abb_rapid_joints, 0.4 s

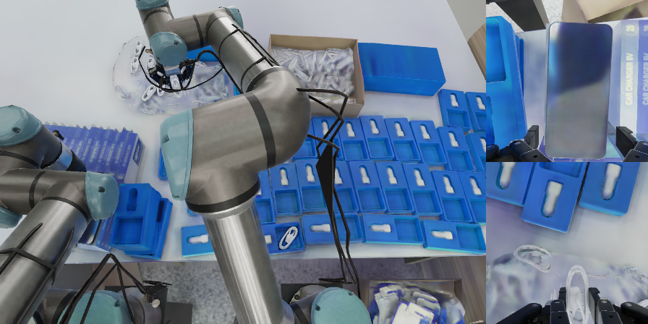R joints 110 -46 63 -108 -90 3, 675 162 93, 0 0 -100, -30 95 0, 28. L joints 86 -111 139 -118 -90 3, 303 342 124, 1 0 -100, 12 99 0, 87. Camera 24 -38 849, 44 -2 -90, -1 -100 1
T_ROB_R: MoveAbsJ [110.4,-45.6,63.2,-107.5,-90.0,3.2], vmax, fine, tool0;
T_ROB_R: g_MoveTo 28.3;
T_ROB_L: MoveAbsJ [86.4,-111.0,138.9,-118.3,-90.2,3.0], vmax, fine, tool0;
T_ROB_L: g_MoveTo 87.5;

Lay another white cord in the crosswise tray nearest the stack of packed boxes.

T_ROB_R: MoveAbsJ [110.7,-68.3,95.9,-117.6,-90.0,22.4], vmax, fine, tool0;
T_ROB_R: g_MoveTo 0.0;
T_ROB_L: MoveAbsJ [85.6,-112.2,135.2,-115.8,-90.1,1.9], vmax, fine, tool0;
T_ROB_L: g_MoveTo 87.6;
